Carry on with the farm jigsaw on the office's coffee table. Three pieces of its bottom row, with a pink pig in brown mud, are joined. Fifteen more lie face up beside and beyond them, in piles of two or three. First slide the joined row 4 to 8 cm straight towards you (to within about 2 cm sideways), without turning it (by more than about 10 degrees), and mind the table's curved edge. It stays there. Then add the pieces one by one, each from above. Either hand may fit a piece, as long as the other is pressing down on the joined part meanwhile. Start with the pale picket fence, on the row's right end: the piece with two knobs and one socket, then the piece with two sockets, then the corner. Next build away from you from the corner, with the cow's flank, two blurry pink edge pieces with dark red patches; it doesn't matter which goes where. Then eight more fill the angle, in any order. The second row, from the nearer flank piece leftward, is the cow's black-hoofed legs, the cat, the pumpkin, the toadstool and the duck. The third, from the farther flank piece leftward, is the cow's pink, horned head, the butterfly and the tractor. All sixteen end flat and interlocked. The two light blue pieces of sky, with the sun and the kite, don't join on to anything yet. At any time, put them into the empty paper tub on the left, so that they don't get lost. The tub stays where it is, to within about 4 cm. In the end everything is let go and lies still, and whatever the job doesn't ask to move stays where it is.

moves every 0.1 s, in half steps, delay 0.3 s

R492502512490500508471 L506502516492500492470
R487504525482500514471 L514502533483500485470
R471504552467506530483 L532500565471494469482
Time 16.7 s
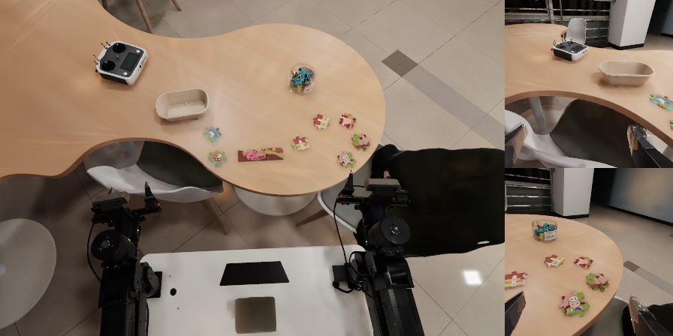C567 R582664317508511599600493493088 L417665309481514597598503519088

R458508571455510544500 L546502591460488458500
R446516578447516550500 L557510603453482452500
R440526577443522551500 L564518598449478451500
R434538569437526547500 L580532588443474451500
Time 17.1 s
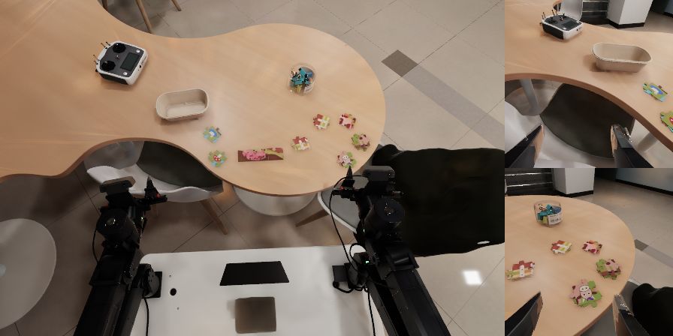C567 R577668325505537593600506493059 L425669320487541590598492518058

R431542564434528544500 L588542580438472454500
R421546555433532542500 L597548570437468458500
R414550549431534539500 L605550562434468459500
R410552542428536534500 L614552552433466463500
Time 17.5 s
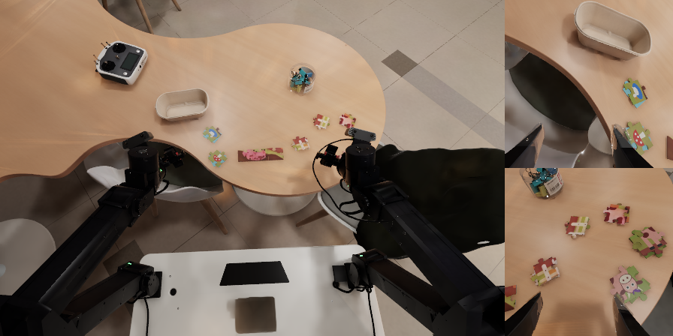C567 R563674341500571570592527472059 L440673340493573568589474538058

R407554537428538530500 L623552544432466467500
R402554525429540524500 L628554526431464473500
R400552516430540520500 L629552514432464475500
R419538499446542514500 L602540492446462483500
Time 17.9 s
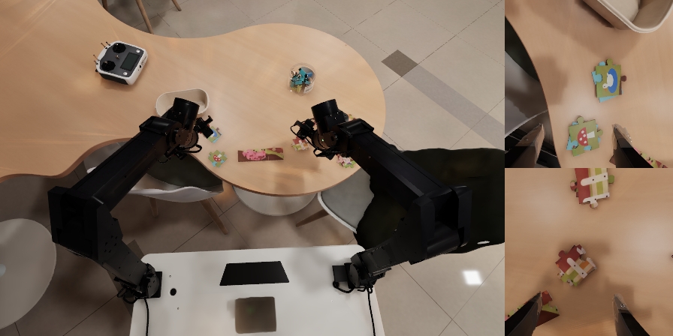C567 R545683353493594535577527442059 L463682355504594533573475564058

R440526484461544508500 L570528478461460491500
R461514477476544504500 L543514472476460498500
R470512473485544500500 L531512469485460500500
R482510476490546499500 L518512472489460501500
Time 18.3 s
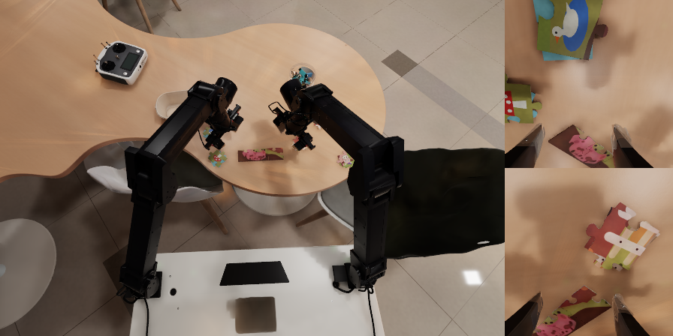C567 R528691356488599504558511419059 L485691358513599503554491584058

R488510482492546500500 L512508478493460502500
R495506488494546500500 L506496487496460501500
R499502489494544500500 L500494492498460501500
R499498489496542501500 L496496493496462501500
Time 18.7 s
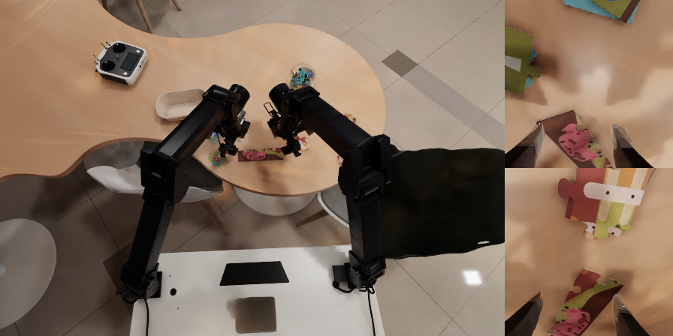C567 R523694352488599500534504406059 L491695353512599497533498594058

R499498489496540501500 L496496493496464501500
R498498491496530499500 L496496491498472501500
R498498491498522499500 L496494491499480502500
R500496492498512499500 L495492495499490502500
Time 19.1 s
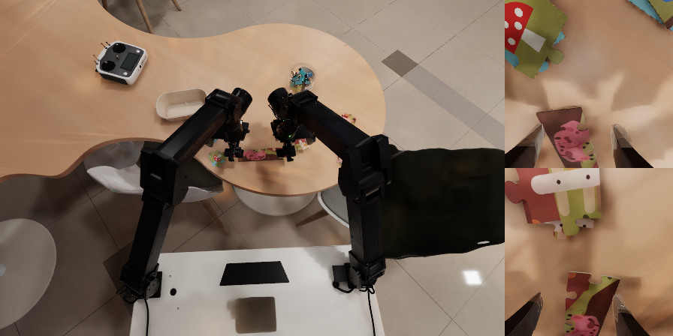C567 R523696351488599500509501400059 L491696352512599498511501599058

R501492496 L495492496
R502492499 L495492496
R503492497 L495490496
R503492497 L495490496
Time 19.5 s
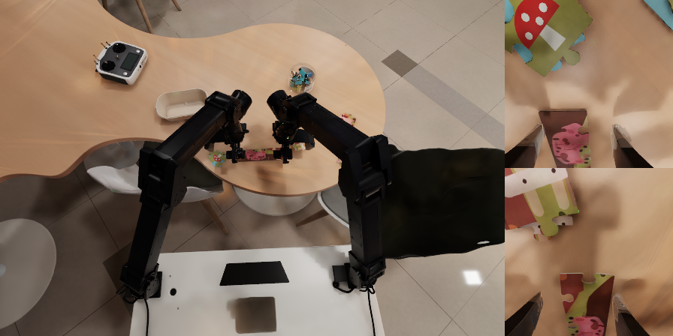C567 R522696351488599500500500400059 L491697351512599498503501600058

R503494497 L495490496
R502496499 L494492498
L496494499
hold
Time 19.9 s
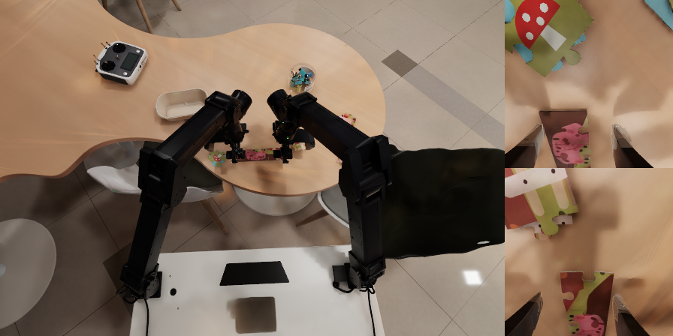C567 R522696350488599500500500400059 L491696351512599498503501600058

hold
hold
hold
R501508498502496501500 L502508494500496500500
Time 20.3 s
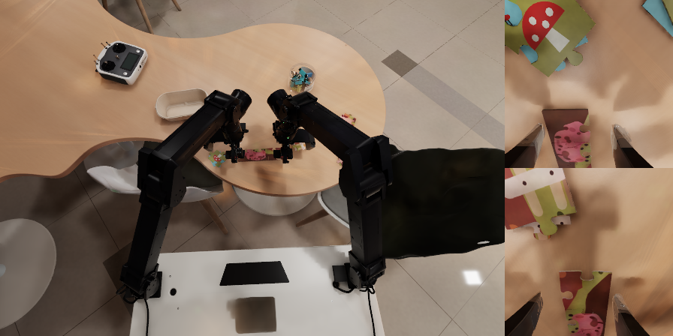C567 R523695350488599500500500400059 L491695351511599498503502600058

R499514498 L503514490
R498514499502494501500 L504512493502496499500
R498514499502494501500 L505512495
R499516498500492500500 L505512495502496499500
R499514498500494500500 L505512495
R499514498502494501500 L505510495500496500500
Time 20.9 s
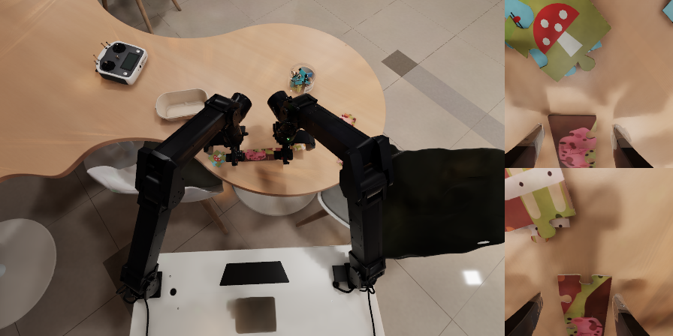C567 R523697350488599501501501400059 L491697349512599499500501600058

R500518494 L503510497
R499512496 L501510498
R497508497 L502508501
R498504499 L502504501
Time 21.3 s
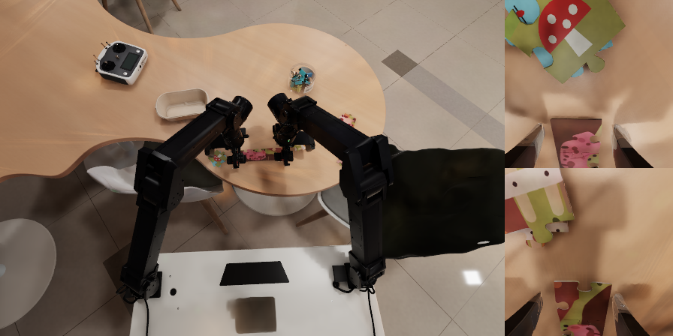C567 R523699349488599500503501400059 L491699348511599499498501600058

R498504499
hold
hold
hold
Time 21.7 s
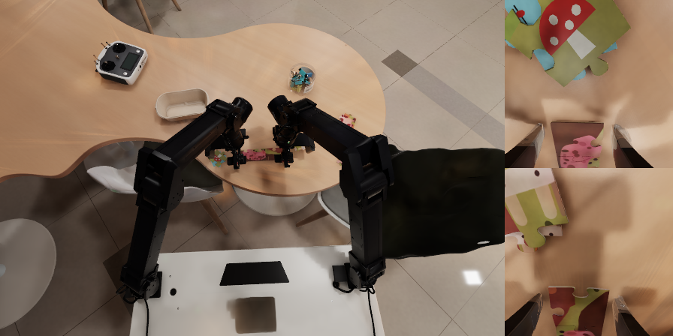C567 R523700349488599501504501400059 L491700348511599499498501600058

hold
hold
hold
L500504500
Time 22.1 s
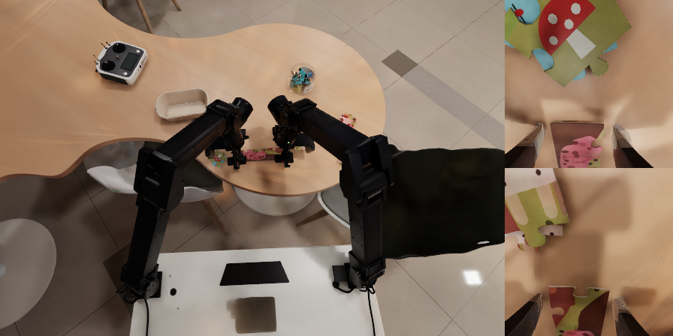C567 R523700349488599501504502400059 L491700348512599499498501600058

L500504500
L501504498
L501504498
hold
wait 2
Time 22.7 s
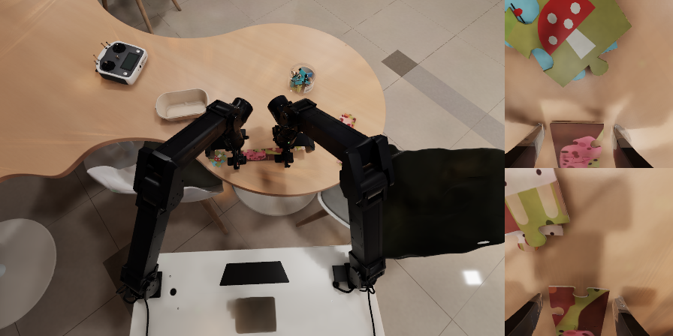C567 R523700349488599501505502400059 L491700348512599500498501600058

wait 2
R500502500500500500481 L500502500500500500481
R500502500500500500481 L500502500500500500481
R502502501500500500489 L499502498500500500490
R501502502500500500495 L499502498500500500495
R501502502500500500495 L499502498499500502495
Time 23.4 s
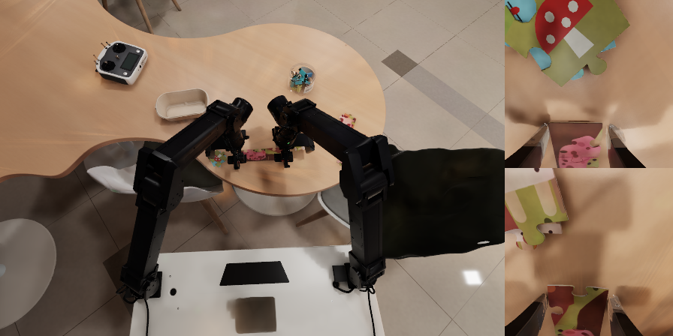C567 R522700348487599501505502400045 L491700348512599500498500600044

R501502502500500500495 L499502498498500501495
R502500494500500500505 L499502489499500502505
R502498486 L500500484
R502498478 L502500478
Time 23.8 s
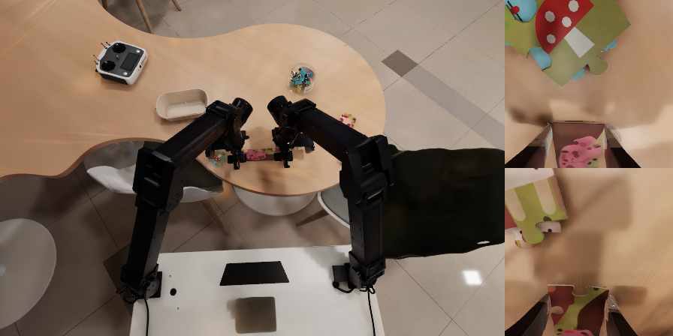C567 R522700348487599501505502400045 L491700348512599500498500600044

R502500471 L502500476
R500500469 L503500474
R500500469 L503500474
R501500467 L503500474
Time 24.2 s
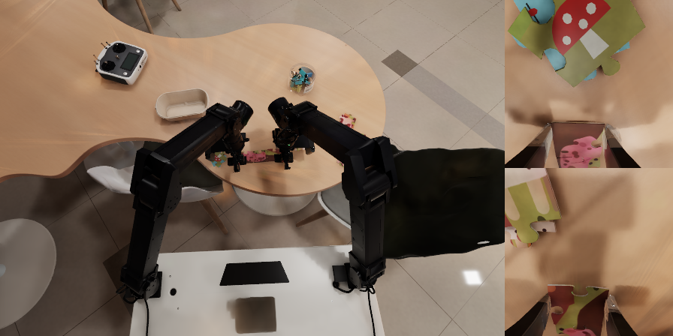C567 R523700347487599503506503400045 L491700345511599501497499600044

R501500467 L503500474
R501500467 L503500474
R500500469 L505500474
R503500468 L505500474
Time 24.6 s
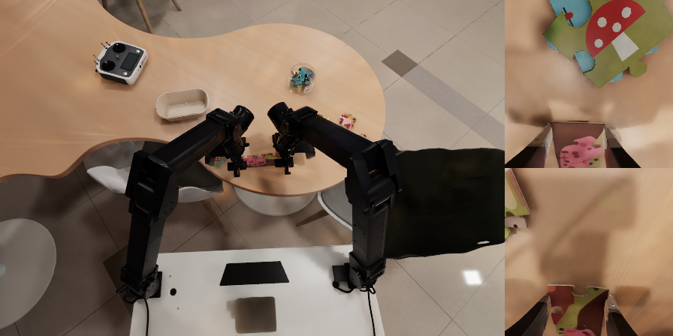C567 R523700342487599503506504400045 L491700341511599501497499600044

R503500468 L505500474
R502500469 L505500474
R501500473 L504500478
R500500475 L503500482
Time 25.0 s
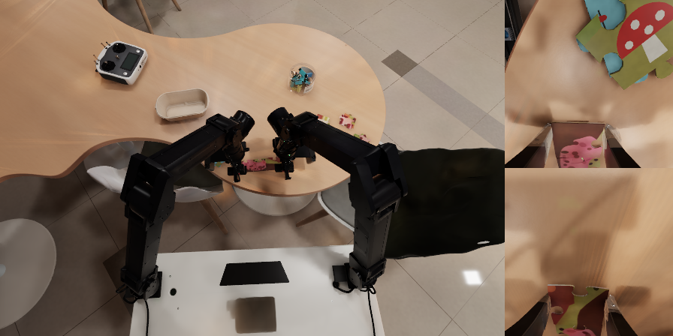C567 R523700338487599503506504400045 L491700337511599501497499600044

R500500475 L503500482
R501500473 L503500480
R500500475 L503500480
R501500480 L504500486
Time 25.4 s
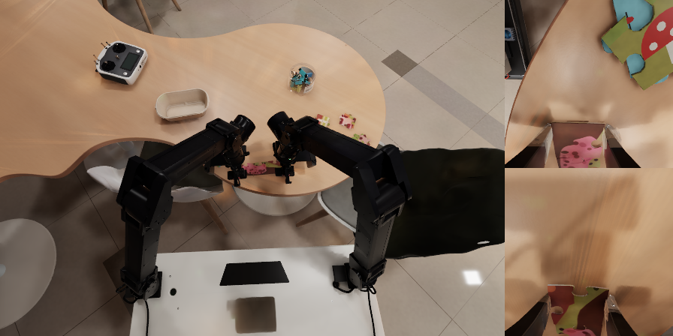C567 R523700335487599503506504400045 L491700334511599502497499600044

R502500486 L504500493
R501500488 L504500495
R501500488 L504500495
R501500488 L504500495
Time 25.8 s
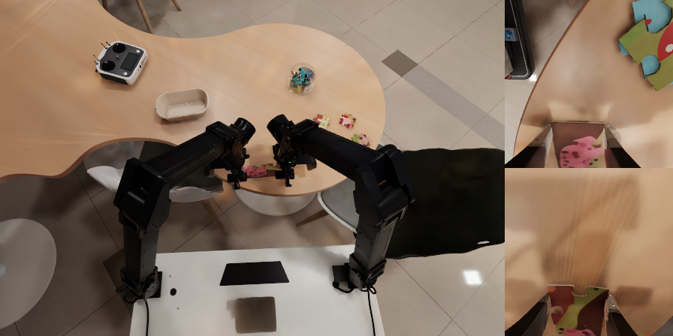C567 R523700334487599503506504400045 L491700332511599502497499600044

R501500490 L504500495
R501500490 L504500495
R502500492 L503500497
R501498496
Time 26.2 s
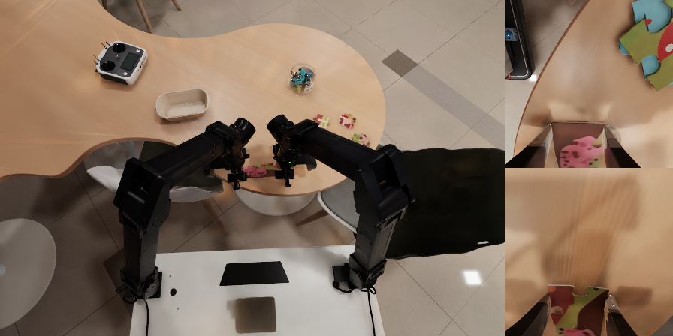C567 R523700333487599503505503400045 L492700332511599502497499600044

R501498496
hold
hold
hold
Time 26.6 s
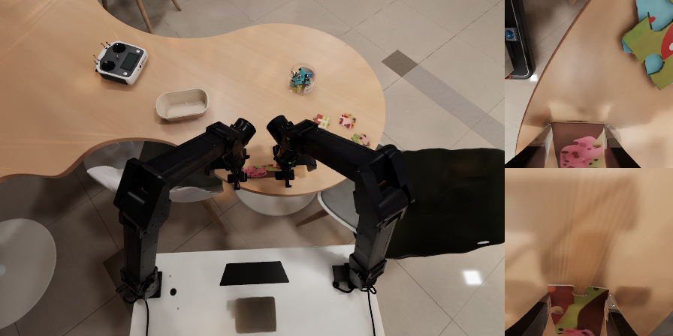C567 R523700332488599501505502400045 L492700332511599501497499600044

hold
R499498502500500500515 L500500500500500500514
R499500502500500500515 L500500500500500500514
R499500502500500500509 L500500500500500500509
hold
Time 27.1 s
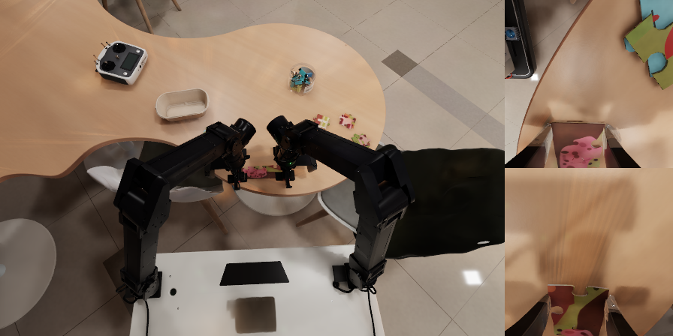C567 R523700332488599501505501400049 L492700331511599501497500600048

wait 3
R500488500500500500509 L498494501
R499476502500500500509 L498488501
R503476511502482499505 L499482502
R506478522505466497500 L501478504
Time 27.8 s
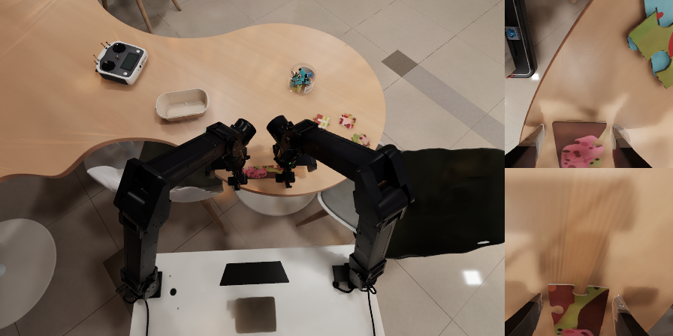C567 R523699332488599500505501400064 L492700331511599500498500600056

R514480547510426494500 L505476505504490493500
R524482565511396489500 L507476504506480485500
R532484573512378485500 L511482505509462474500
R534488573511372484500 L517490507510446463500
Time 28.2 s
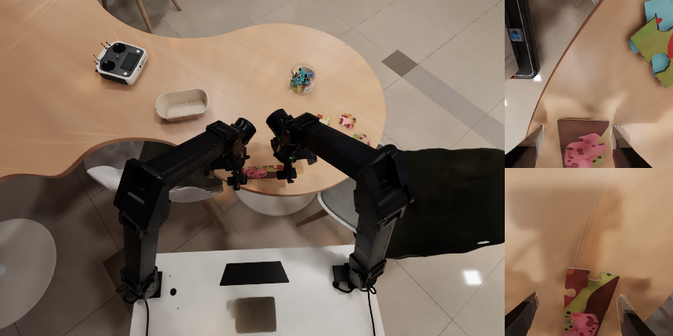C567 R523695337488599501526504404067 L492698330511599499496501600057

R539494569507370483500 L517496513509454467500
R544496566504368485500 L517498515507468475500
R545500549504368486500 L513496514506482485500
R541502534503368490500 L509492511505492491500
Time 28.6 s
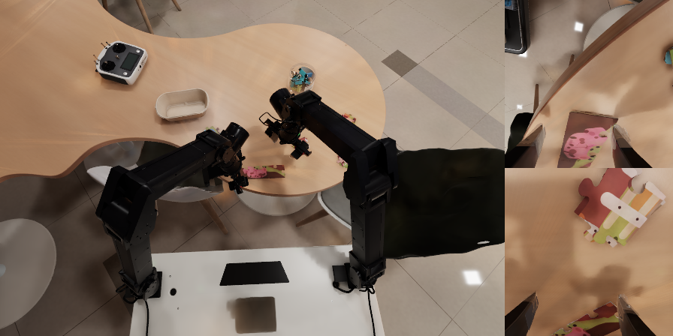C567 R529692352494600501585506448067 L493698328526596507472501596057

R535506518502370494500 L507488512504496495500
R533510509501370496500 L504490509
R526512503503370497500 L504490507
R518510503503370497500 L504490507
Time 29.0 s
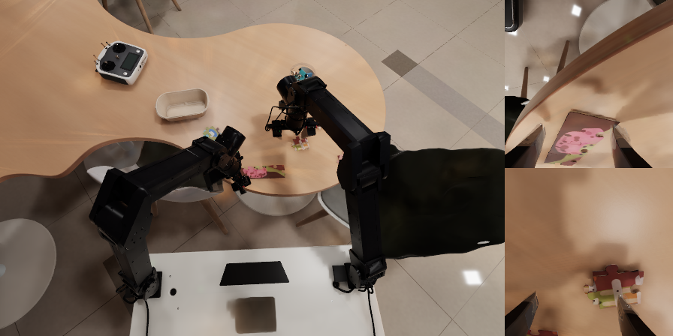C567 R537693360498600500597502525067 L494698329530595510465501594057

R512504503504370499500 L504492507
R508500502506370500500 L503494505
R508500500504376499500 L501496504
R506498502504380499500
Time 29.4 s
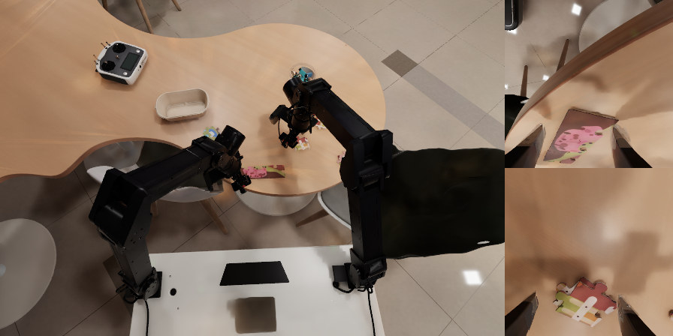C567 R541696360500600498550502587067 L494698330531595511465501593057

R506498500504410501500
R506498500504438501500
R503494503504470501500
R501492502502486501500
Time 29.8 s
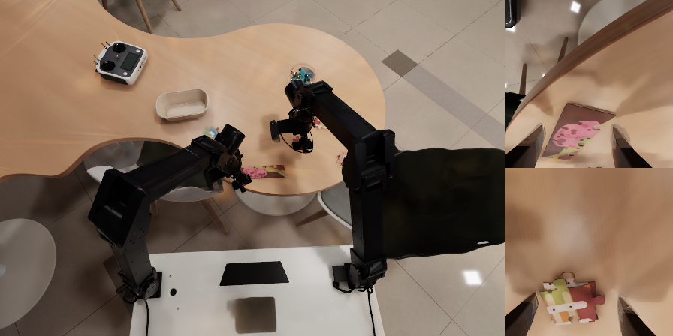C567 R543698361501600498482502598067 L495697330531594511464501593057

R499492502
R499492502
R500494500
R500496500
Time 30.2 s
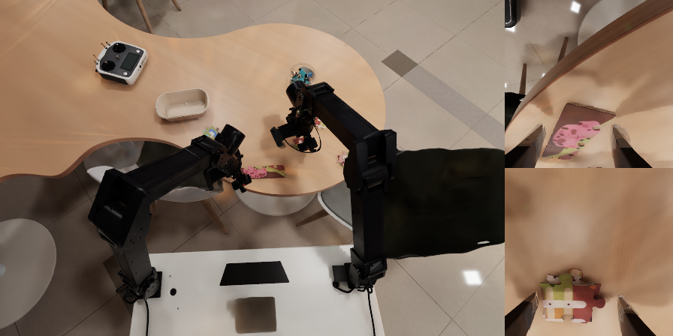C567 R543698361501600499469501595067 L495697330531594511464501593057

R500496500
R500496500
R500496500
hold
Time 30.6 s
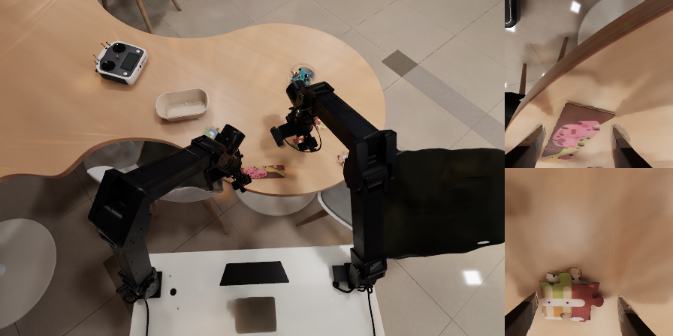C567 R543697361501600499469501595067 L495697330531594511464501593057

hold
hold
hold
R504504499 L500504500500500500465
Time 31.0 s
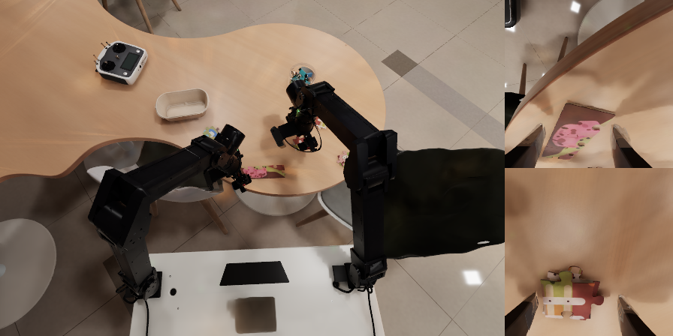C567 R543697361500600499469501595067 L495697330531594511464501593057

R511508499 L501508502500500500465
R510510501 L501508502500500500479
R508510502 L499512502
R508510502 L499512502
R504510499 L497514497
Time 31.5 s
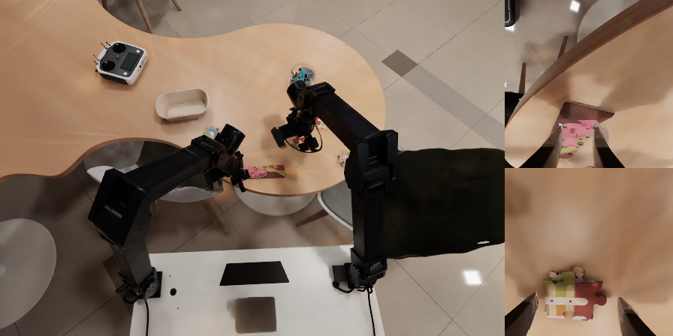C567 R544698360501600499468501595067 L495697331531594512464500593023

R502508501 L496514493
R502504501 L496512493
L497506497
L497504497
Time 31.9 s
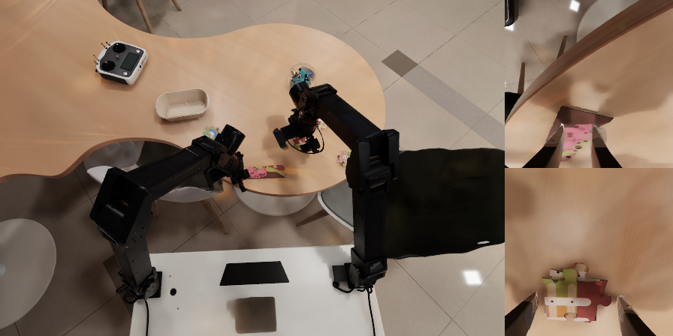C567 R545699360501600499469501595067 L495699331531594512464500593023

L497506497
L497506497
L497504497
L497504497
L497504497
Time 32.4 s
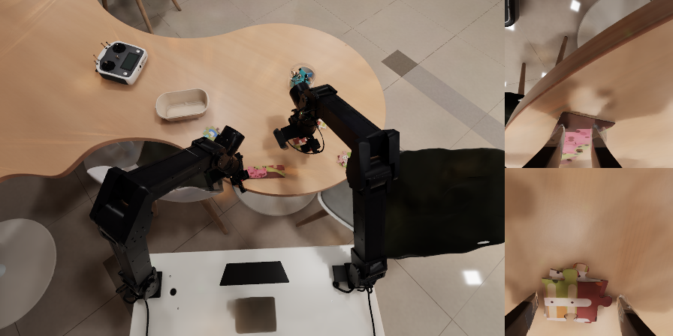C567 R545699360500600499469501595067 L495699331532594512464501593023

L497504497
L499504498
L499504498
L499504498
L499504498
L499502498
L499502498
L499502498
L497502497
L497502497
L498502499
R500502500
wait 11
R500502500500500500482
R500500500500500500482
R500500500500500500490
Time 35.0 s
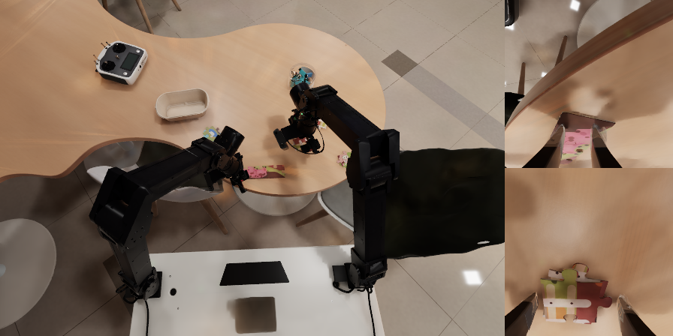C567 R545700361500600499469501595067 L495699331532594512464500593023

R500500500500500500495
R500500500500500500495
R500500500500500500495
R500488500500500500505
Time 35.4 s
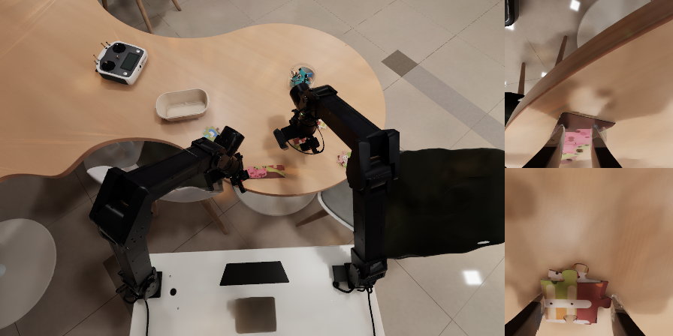C567 R545700361500600499469501595054 L495699331532594512464500593023

R500478500
R496474482
R493474465500504500500
R481478431500508500500
R474482406500514500500
R468488421502516501500
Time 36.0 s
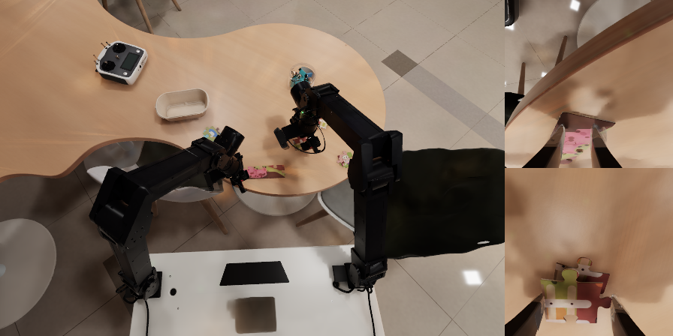C567 R545696358500600499469501595054 L495699331532594512464500593023

R465496447504516501500
R467508470502518501500
R470512480502518501500
R479514486502518501500
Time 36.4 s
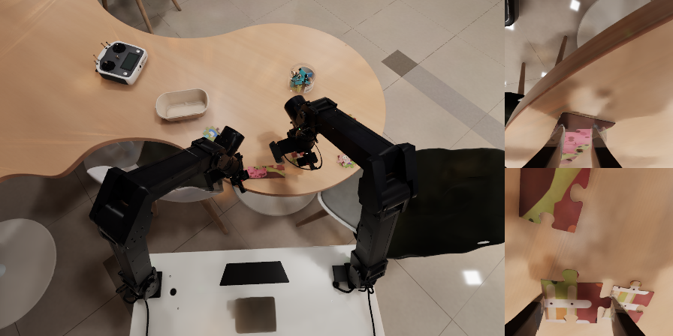C567 R540693342500600499475501597054 L495699331532594512464500593023

R484512489500516500500
R491508494502516501500
R496508493502516501500
R498508493500516500500
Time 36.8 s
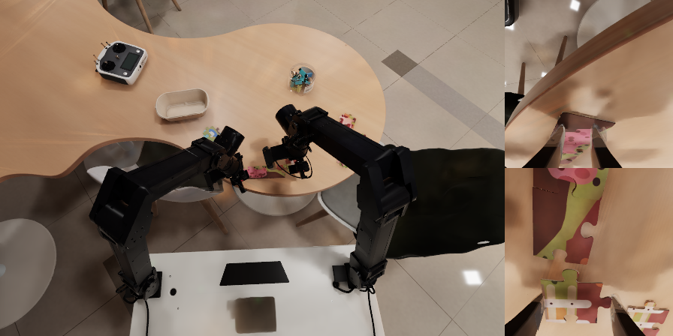C567 R536696338500600499484501599054 L495699331532594512464500593023

R495506495500514500500
R495506495501510498500
R496506493501508498500
R497504497
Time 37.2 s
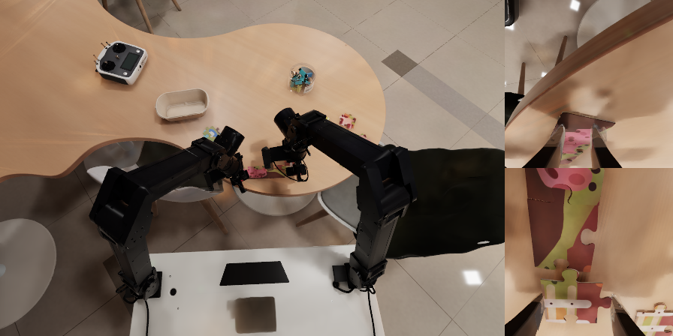C567 R535697337500600499494500600054 L495699331532594512464500593023

hold
hold
hold
R501502498
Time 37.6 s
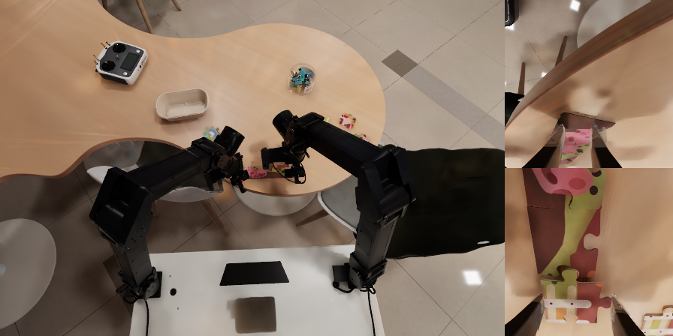C567 R535698336500600499496501600054 L495699331532594512464500593023

R504506495
R504508493
R504506495
R501504496
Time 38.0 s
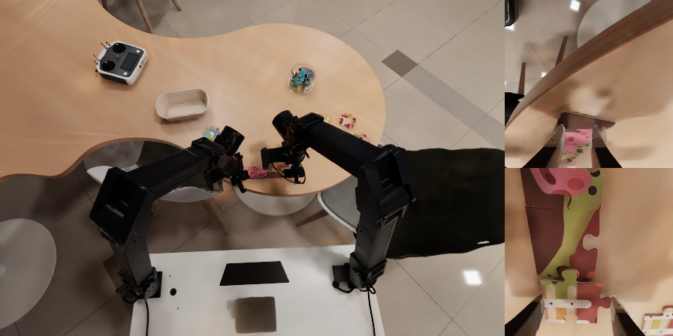C567 R535699335501600500496501600054 L495699331532594512464500593023

hold
hold
hold
hold
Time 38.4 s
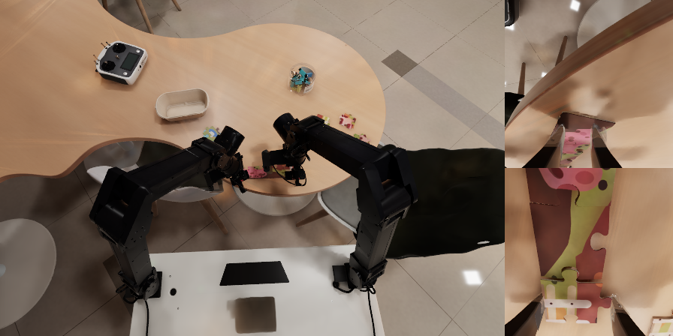C567 R536699335501600500496500600054 L495699331532594512464500593023

hold
R500500500500500500514
R500500500500500500510
R500500500500500500505
hold
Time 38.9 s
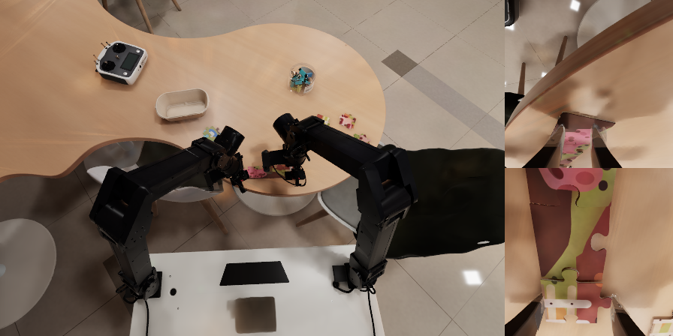C567 R536699335501600500497500600061 L495699331532594512464500593023

hold
hold
R500492500500500500460
R500482500500500500460
R501490498500500500466
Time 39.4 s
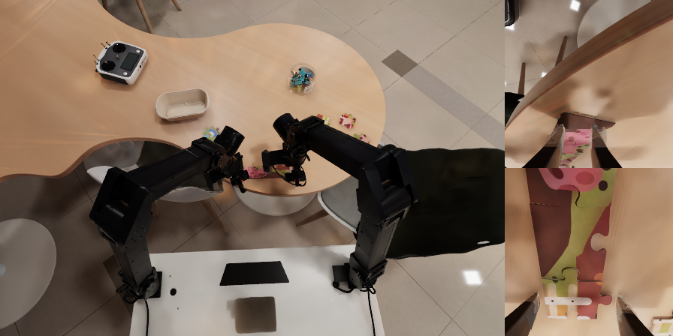C567 R536699335501600500497500600057 L495699331532594512464500593023

R501504498499500502484
R501510496498500501494
R501504498
R499500498
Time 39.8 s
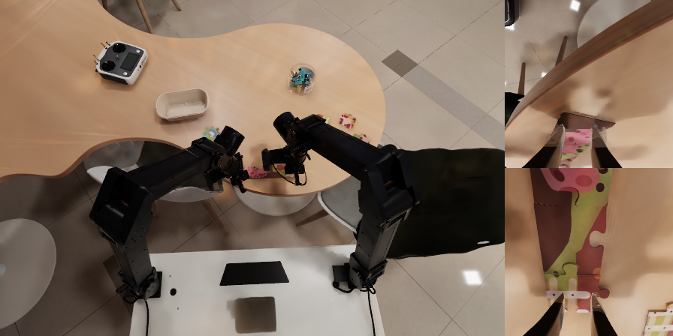C567 R536698335500600500497500600017 L495699331532594512464500593023

R499498498
hold
R499504498
R499510498
R499512498
R501514496
R499510496
